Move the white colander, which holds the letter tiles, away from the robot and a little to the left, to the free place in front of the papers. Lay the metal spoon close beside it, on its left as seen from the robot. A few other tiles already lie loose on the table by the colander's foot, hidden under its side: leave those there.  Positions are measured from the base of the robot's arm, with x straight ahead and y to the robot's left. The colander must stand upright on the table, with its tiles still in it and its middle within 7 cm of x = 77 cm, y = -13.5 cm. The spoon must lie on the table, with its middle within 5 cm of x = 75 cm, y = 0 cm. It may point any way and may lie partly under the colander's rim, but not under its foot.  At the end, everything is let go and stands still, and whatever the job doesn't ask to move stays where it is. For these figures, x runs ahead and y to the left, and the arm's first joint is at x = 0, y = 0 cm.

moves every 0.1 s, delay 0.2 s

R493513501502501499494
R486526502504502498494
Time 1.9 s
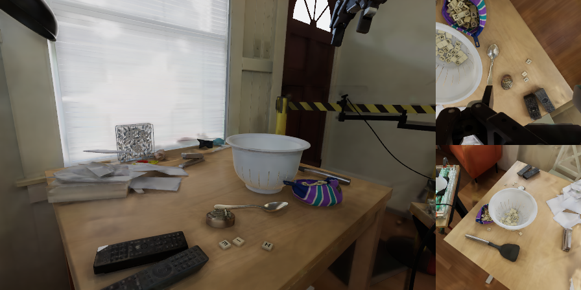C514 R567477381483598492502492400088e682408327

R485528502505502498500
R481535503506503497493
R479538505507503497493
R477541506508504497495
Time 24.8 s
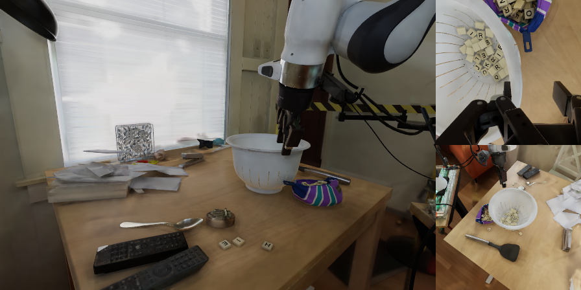C514 R543538397501592538500538408051e629405340

R489490512
R490491512
R492494509
R494497506
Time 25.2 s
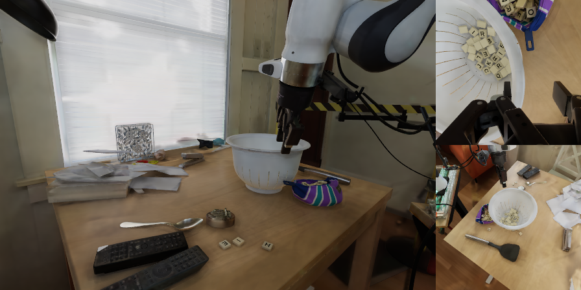C514 R543537398500592539500539408051e629405340

R497500503
R499502501
R500504500
R500504500
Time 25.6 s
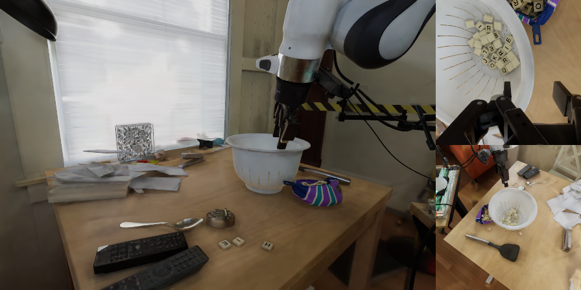C514 R541535399498592540500540408051e629405340

R500503500
hold
hold
hold
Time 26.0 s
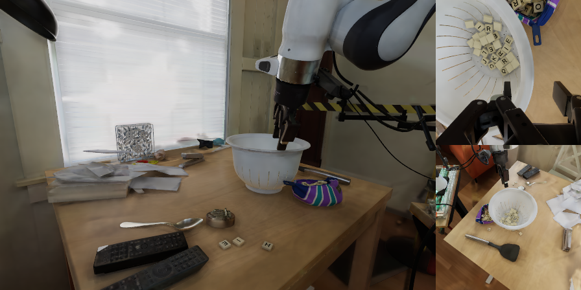C514 R541536400499592540501540408051e629405341

hold
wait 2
R501513505
R500527511
R500540517
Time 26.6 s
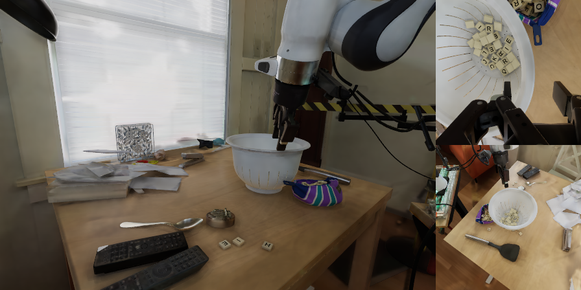C514 R541536400499592540501540408051e628405341

R497536516
R495540517
R493539517500501503500
R493533514500501503500
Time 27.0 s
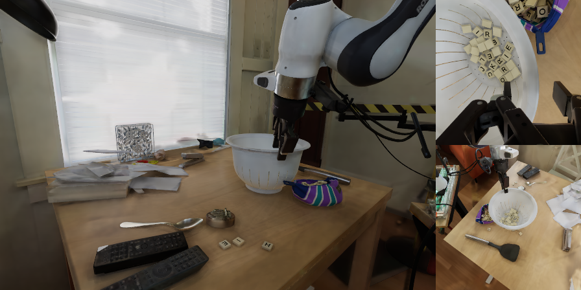C514 R542544403502592540503540408051e622408343

R493523510500502503500
R493512505500502504500
R493504502500502504500
R494501501500501504500
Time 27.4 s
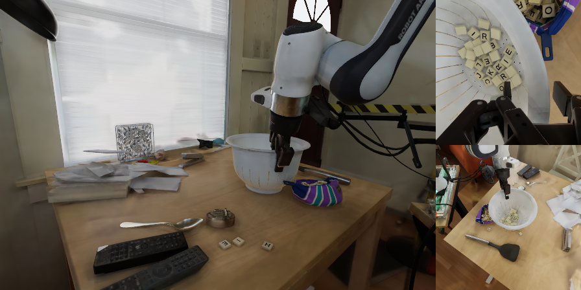C514 R542553407503592540503540408051e614412346

R496500500500501504460
R497501500500501504460
R498501500500501503460
R500502499500501502463
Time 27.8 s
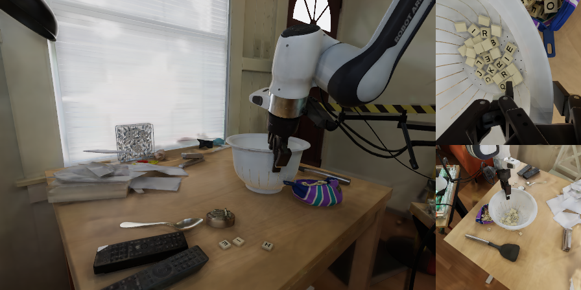C514 R541554407502592540503540408042e613412347

R501502499499501501473
R502501498499500501483
R502502497499500500486
R502502496499499500486
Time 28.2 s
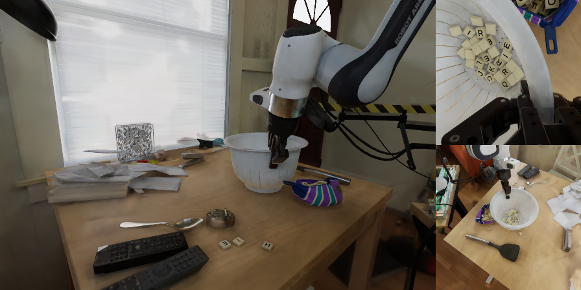C514 R540554408500591540500540409014e613412347

R502502496499499500486
R502502496
R502502496
R502501496
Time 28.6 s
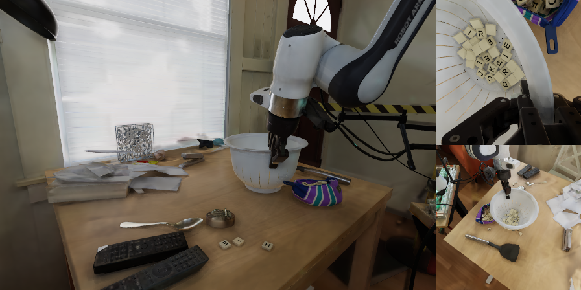C514 R540554408499592540500540408014e613412347

R502501497
R501500497
R501500497
R501495498
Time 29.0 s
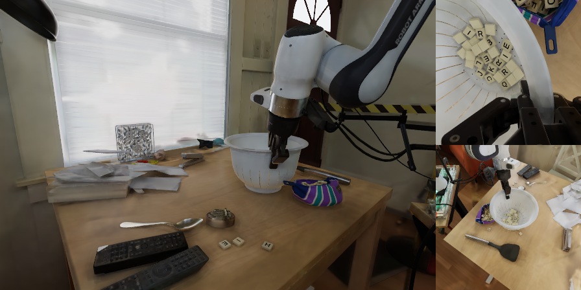C514 R540554408499592540500540408014e614412347

R501491498
R501482498
R501474498
R501464500
R501457501
R501460505
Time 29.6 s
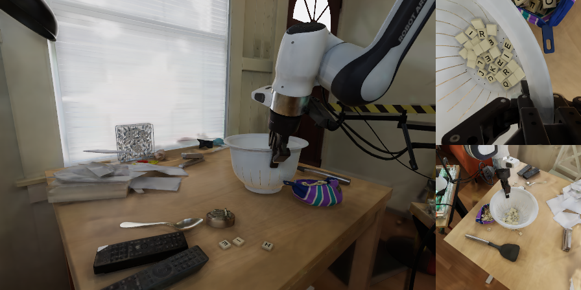C514 R540552407498592539501539408014e615411346

R501466506
R502474506
R502480506501502498490
R502482506501502498490
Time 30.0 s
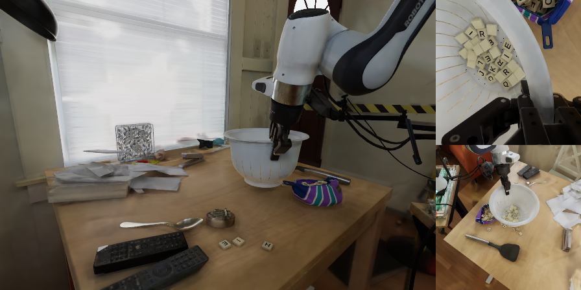C514 R540547406498592539502539408014e619409345

R500484506
R499487506
R498493505
R498498503
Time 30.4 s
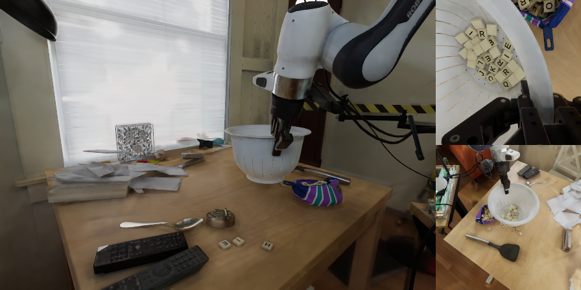C514 R541543406499592539501539408014e622408344

R498502502
R499503501
R499503501
R499503501
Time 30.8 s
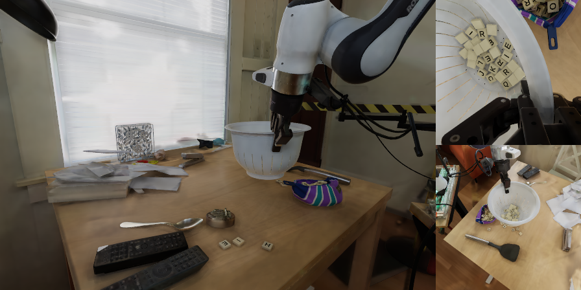C514 R541541407500592540501540408014e623407344

R498503501
R498503501
R498503501
R498502500
R499502500
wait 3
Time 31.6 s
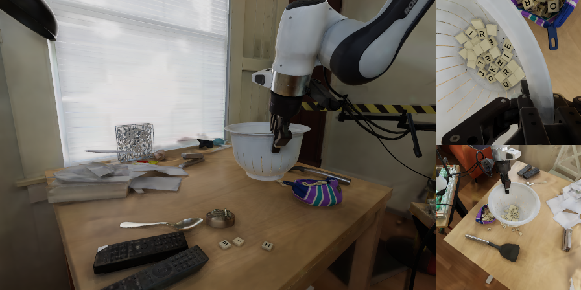C514 R541542407500592540501540408014e622408344

hold
R487499493
R474499487
R462500481
R456501478
R456502479
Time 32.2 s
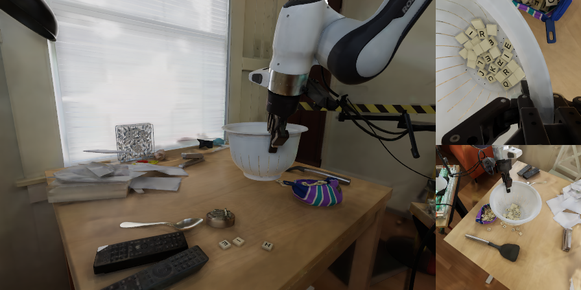C514 R537541406499592539501539408014e620408344

R456503480
R457503481
R457503482502503499490
R456503482502503499490
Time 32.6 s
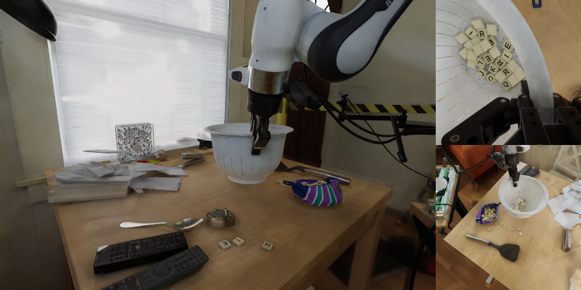C514 R524541398498592538503538408014e614411343

R456502481502503499490
R456502482501503499490
R456502482501503499490
R455502482502503500490
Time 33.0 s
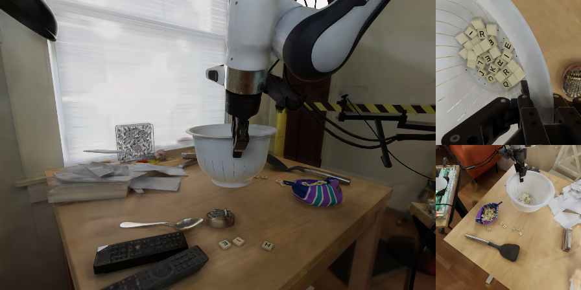C514 R511541392498592539503539408014e607415342

R455503482502503500490
R455504482502503499490
R455505482502503499490
R456505483502503499490
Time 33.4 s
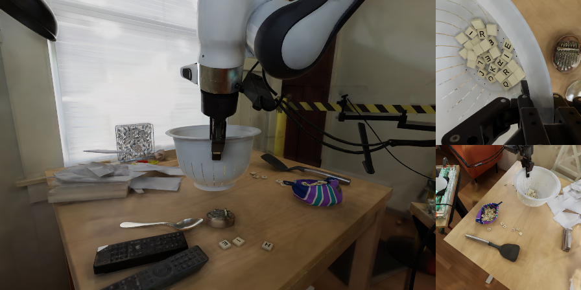C514 R498541386498592538503538408014e599420340

R468505489502503500490
R474511492502503500490
R480516495502503499490
R483518496502503499490
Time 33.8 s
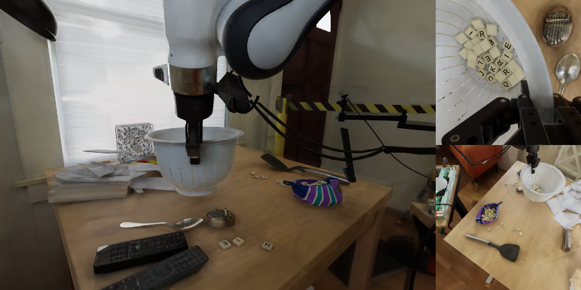C514 R486543380498592538503538408014e592427339

R484518496502503499490
R486515496502503500490
R491509497502503500490
R495508499502503500490
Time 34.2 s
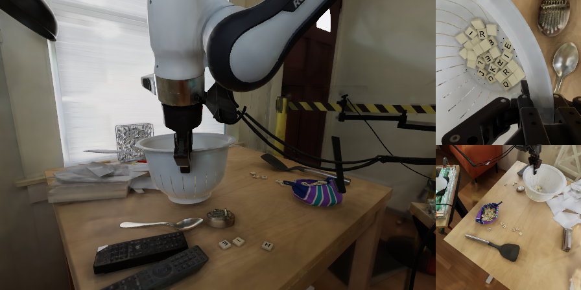C514 R481547378499592538503538408014e588432339

R497507500502503500490
R499508500502503500490
R499509500502503500490
R499510500502503500490
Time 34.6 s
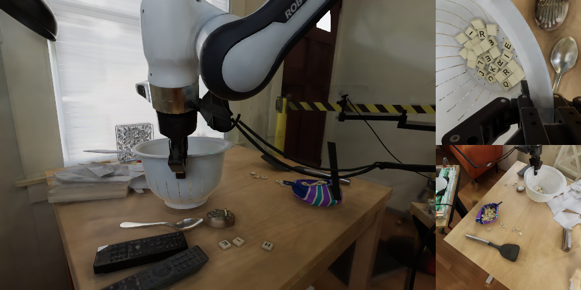C514 R479550377499592538503538408014e585435339

R499509500502503500490
R499506500502503500490
R499504500502502500490
R500504500502502500490
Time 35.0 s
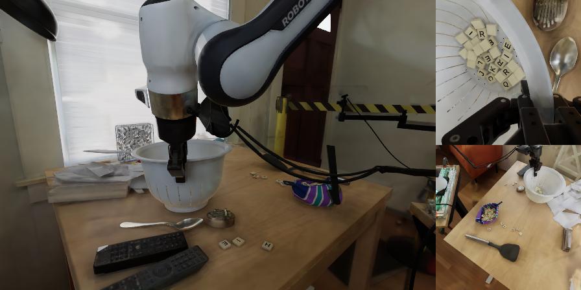C514 R479552377499592538503538408014e584436339

R501504500502502500490
R501504500502502500490
R501504500502502500490
R502503501
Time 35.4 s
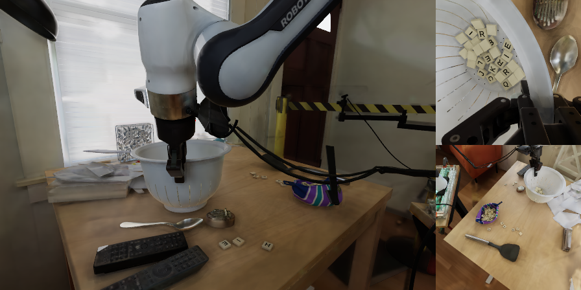C514 R479553377499592538502538408014e584436339

R502503501
R502503502
R503502502
R503502502
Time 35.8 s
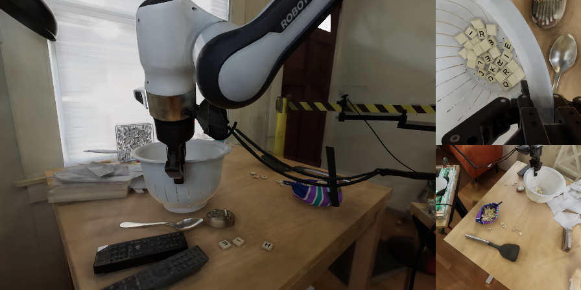C514 R478553377499592539501539408014e584437338

R503502503
R503502503
R503501503
R503501502
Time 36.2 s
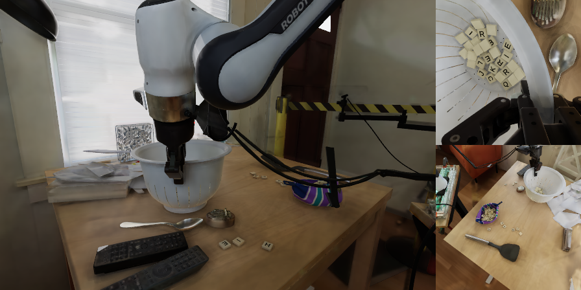C514 R478553377499592540501540408014e584437338

R502501502500501499530
R502501501500501500530
R501501500500500500529
R497499499499500501519
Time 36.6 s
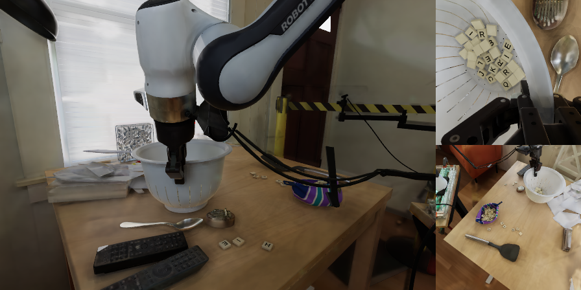C514 R479553377500592540501540408019e584437338

R496496498499499501510
R496495498
R496496498
R497497497
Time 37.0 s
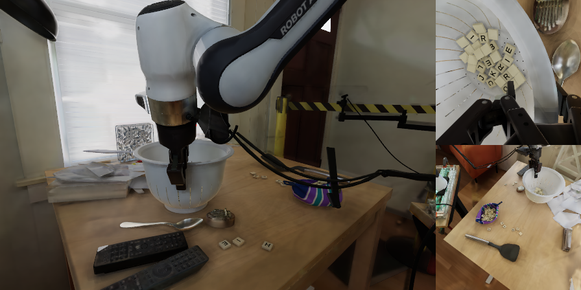C514 R480554378501591540501540409044e583437338

R498498497
R499498497
R500499498
hold
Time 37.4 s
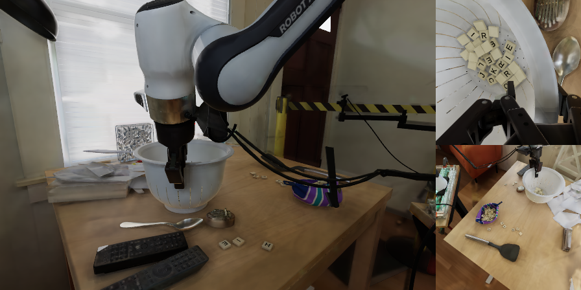C514 R479554378501591540501540409044e583437338

R501487494499500500524
R501475489500500500524
R502459482500500500529
R505448478500500499520
